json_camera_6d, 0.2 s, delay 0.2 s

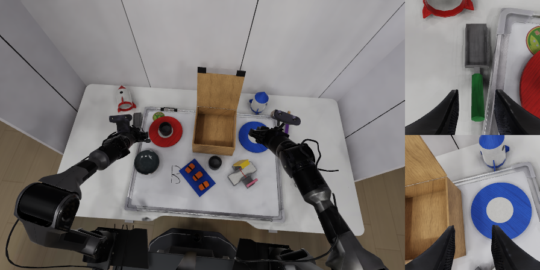R 203 -10 722, -9 -29 95, 94 28 17, 32. L -281 -13 885, -8 -23 97, 99 -10 6, 32. Camera 876, 1 -40 -92
{"right": {"position": [0.203, -0.010, 0.722], "rotation": [0.316, -0.914, -0.253, 0.944, 0.278, 0.174], "gripper": 0.032}, "left": {"position": [-0.281, -0.013, 0.885], "rotation": [-0.079, -0.967, -0.241, 0.993, -0.097, 0.061], "gripper": 0.032}}

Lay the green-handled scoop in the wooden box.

{"right": {"position": [0.293, -0.051, 0.773], "rotation": [0.274, -0.833, -0.481, 0.961, 0.250, 0.114], "gripper": 0.031}, "left": {"position": [-0.281, -0.013, 0.885], "rotation": [-0.078, -0.967, -0.241, 0.994, -0.096, 0.061], "gripper": 0.031}}
